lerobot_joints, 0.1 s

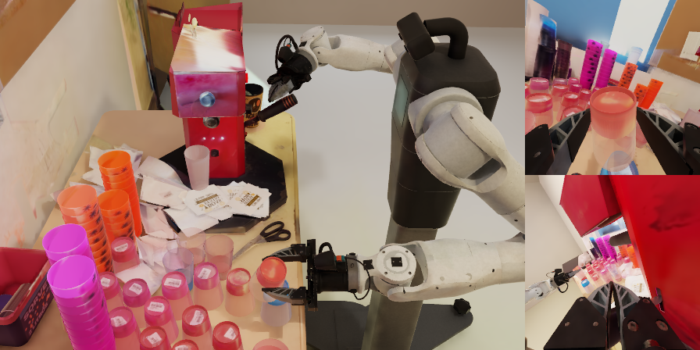R joints -128 -36 133 -117 64 34 54, 347 -247 298, 51 82 -24, 74 -57 -36, 0. L joints 142 -74 -104 -131 -39 -5 -4, 340 276 177, 100 -4 -9, -1 -95 32, 61. Camera 325 980 965, 3 -80 -60, -100 -4 0
{"right_j1.pos": -128.1, "right_j2.pos": -36.4, "right_j3.pos": 132.5, "right_j4.pos": -116.6, "right_j5.pos": 64.4, "right_j6.pos": 33.9, "right_j7.pos": 54.2, "right_grip.pos": 0, "left_j1.pos": 142.3, "left_j2.pos": -74.4, "left_j3.pos": -103.9, "left_j4.pos": -130.7, "left_j5.pos": -38.6, "left_j6.pos": -4.8, "left_j7.pos": -3.5, "left_grip.pos": 76}

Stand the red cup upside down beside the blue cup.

{"right_j1.pos": -128.1, "right_j2.pos": -36.4, "right_j3.pos": 132.5, "right_j4.pos": -116.6, "right_j5.pos": 64.4, "right_j6.pos": 33.9, "right_j7.pos": 54.2, "right_grip.pos": 0, "left_j1.pos": 151.4, "left_j2.pos": -76.1, "left_j3.pos": -111.9, "left_j4.pos": -133.1, "left_j5.pos": -31.7, "left_j6.pos": -1.7, "left_j7.pos": -3.8, "left_grip.pos": 63}
